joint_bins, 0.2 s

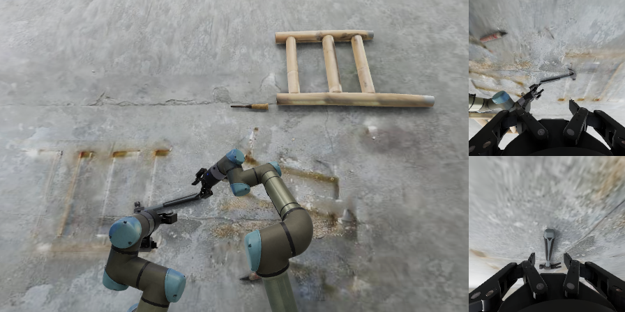R joints 110 -40 70 -124 -45 -85, 620 292 76, -21 68 -71, -96 -29 0, 67. L joints 73 -127 113 -104 -82 -16, 371 337 429, 48 0 -88, -2 100 -1, 87. Camera -18 -14 1530, 49 7 -87, 3 -100 -7

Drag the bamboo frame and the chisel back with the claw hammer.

130 131 127 124 128 131 196 128 128 128 128 128 128 254
